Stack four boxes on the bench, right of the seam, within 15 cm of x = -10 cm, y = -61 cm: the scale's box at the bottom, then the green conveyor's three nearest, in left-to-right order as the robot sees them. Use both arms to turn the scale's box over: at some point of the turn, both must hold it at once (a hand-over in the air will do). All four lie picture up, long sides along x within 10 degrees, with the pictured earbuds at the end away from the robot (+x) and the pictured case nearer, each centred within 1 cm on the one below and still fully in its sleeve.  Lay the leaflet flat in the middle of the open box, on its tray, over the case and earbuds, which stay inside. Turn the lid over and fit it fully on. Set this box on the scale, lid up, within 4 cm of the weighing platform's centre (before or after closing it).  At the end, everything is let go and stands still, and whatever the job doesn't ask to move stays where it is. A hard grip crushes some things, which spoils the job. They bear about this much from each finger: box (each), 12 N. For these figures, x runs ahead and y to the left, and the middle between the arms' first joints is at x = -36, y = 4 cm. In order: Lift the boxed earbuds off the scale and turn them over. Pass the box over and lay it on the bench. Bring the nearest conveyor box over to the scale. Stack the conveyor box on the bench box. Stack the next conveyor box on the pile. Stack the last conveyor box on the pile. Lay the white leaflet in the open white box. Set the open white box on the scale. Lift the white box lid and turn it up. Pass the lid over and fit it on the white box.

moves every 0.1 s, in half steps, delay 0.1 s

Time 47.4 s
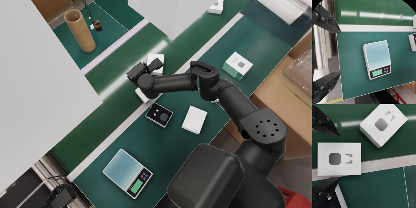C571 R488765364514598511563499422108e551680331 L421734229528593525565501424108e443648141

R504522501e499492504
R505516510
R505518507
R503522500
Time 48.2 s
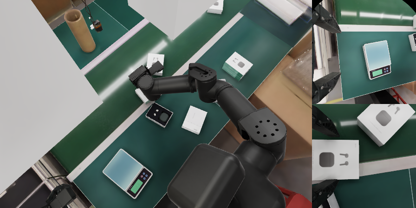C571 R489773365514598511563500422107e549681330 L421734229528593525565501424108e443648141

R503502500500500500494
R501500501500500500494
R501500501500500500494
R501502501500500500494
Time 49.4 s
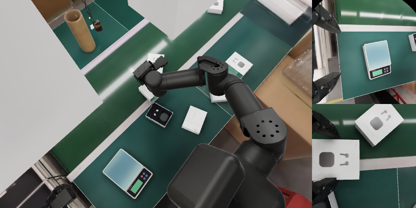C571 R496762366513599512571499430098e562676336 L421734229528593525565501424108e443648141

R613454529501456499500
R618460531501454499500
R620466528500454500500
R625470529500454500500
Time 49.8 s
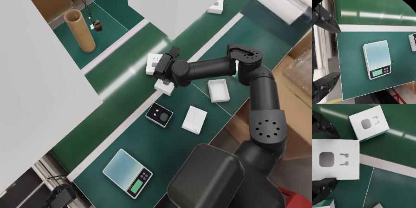C571 R518754372508598516590499457098e589665341 L421734229528593525565501424108e443648141

R625472529501454499500
R626476530501454499500
R626480530501454499500
R626480533503454500500
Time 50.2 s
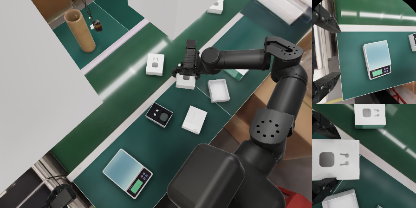C571 R542749377502598518600499491098e612653337 L421734229528593525565501424108e443648141

R626484533503454500500
R628488534501456499500
R626492533501456499500
R625494534501456499500
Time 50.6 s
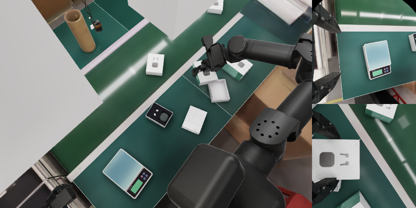C571 R567747382495598518596500526098e626644329 L421734229528593525565501424108e443648141

R625496534501456501500
R622498535501456501500
R616502529501458499500
R606510523501460499500e513470482
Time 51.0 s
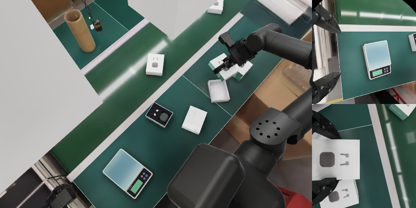C571 R592747389489598517582500558098e632638323 L421734229528593525565501424108e443648141

R581512514500470500500e508474488
R568510508500480497500
R531506504499490499500
R514504499
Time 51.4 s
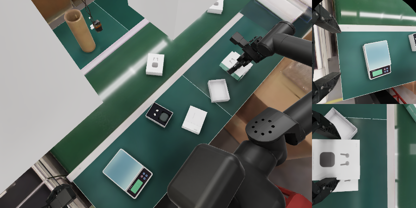C571 R606749393486598514569499573098e634635320 L421734229528593525565501424108e443648141

hold
R496500502
R496500502
R496500502
R496500502
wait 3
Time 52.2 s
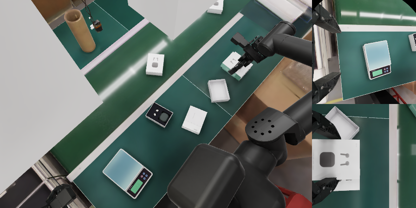C571 R607749392486598514568500573098e634635321 L421734229528593525565501424108e443648141

hold
R512504514
R527508524
R543514536
R553518543
R546522536
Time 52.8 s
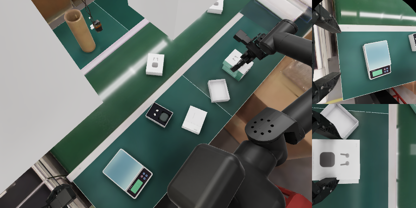C571 R612750399485598514568500573098e632637323 L421734229528593525565501424108e443648141

R535524526
R518522510
R510518501
R504512496499502499514
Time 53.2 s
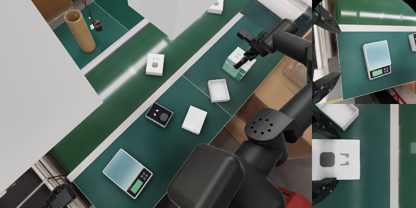C571 R617754404486598514568499573098e629641326 L421734229528593525565501424108e443648141

R504508496499502499511
R504506496500500500509
R501504496
R505504494
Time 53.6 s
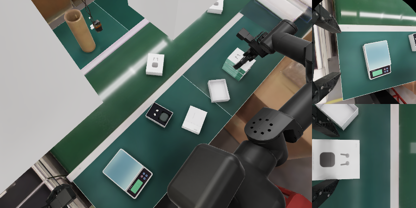C571 R617755404486598515568499573108e629641326 L421734229528593525565501424108e443648141

R504504493
R504504493
R504502496
hold
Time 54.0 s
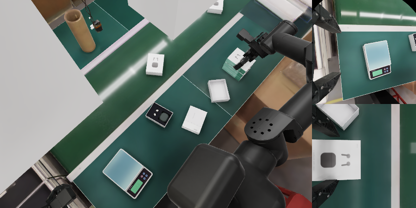C571 R618755403486598514568499573108e629641326 L421734229528593525565501424108e443648141

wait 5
R501484499
R503468497
R500438500
R497422497
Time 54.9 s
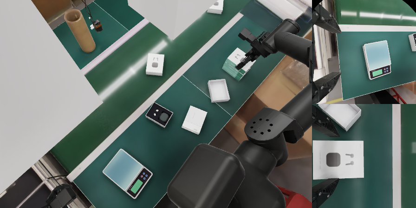C571 R619751402487598513569500573108e631639324 L421734229528593525565501424108e443648141

R473422500506506505500
R448432501507510507500
R407456502509516508500
R383472508512520511500
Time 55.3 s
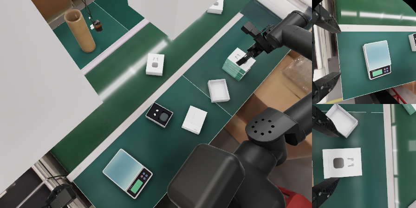C571 R614739401486598517574499568108e634634320 L421734229528593525565501424108e443648141

R360488506512520514500
R359494507512524511500
R357502503512524511500
R360508503513522509500
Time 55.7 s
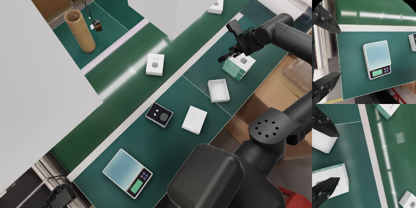C571 R589737402484595528585499553108e632637322 L421734229528593525565501424108e443648141

R364514501512522508500
R361518499512522508500
R361522499513524506500
R362526497513524506500
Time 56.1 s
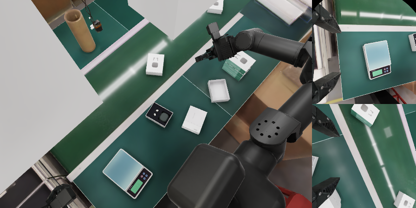C571 R563739404486590541593499535108e626643329 L421734229528593525565501424108e443648141

R364532493512522505500
R365536492512522505500
R365540492512522505500
R368544491510522504500e394594525
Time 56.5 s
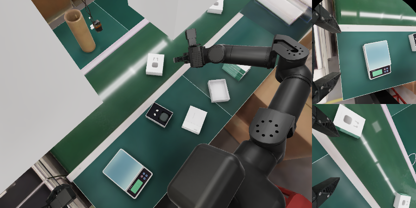C571 R537744404492585552598499517108e611655337 L421734229528593525565501424108e443648141

R369546496511522502500e380602513
R368550494510524504500
R378548495511524502500
R387542497511522502500
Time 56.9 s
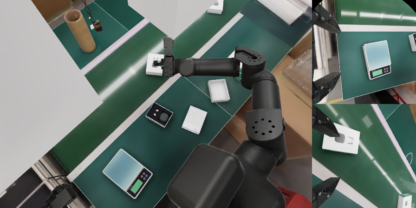C571 R512754404501580560600499500108e587672339 L421734229528593525565501424108e443648141

R413534497507516501500
R436524499506512500500
R469508504506506500500
R486500501
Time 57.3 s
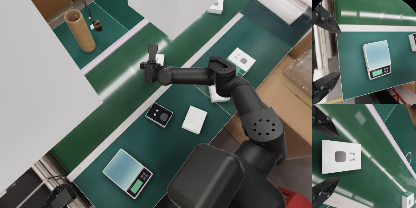C571 R497760404507577563599499490108e567681335 L421734229528593525565501424108e443648141

R499496504
R499496501
R499496501
R499496501
R499496501
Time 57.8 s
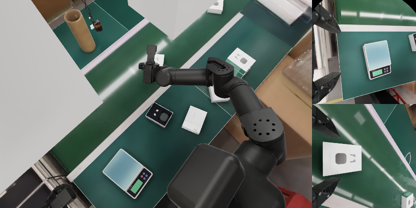C571 R496760404507577564599500490108e566681335 L421734229528593525565501424108e443648141

hold
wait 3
R502520510
R504540522
R507542519
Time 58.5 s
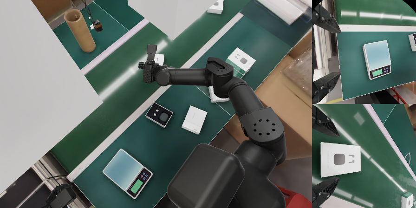C571 R496762406506576564599500490108e565681335 L421734229528593525565501424108e443648141

R506534514
R503524511
R502522510
R500520508
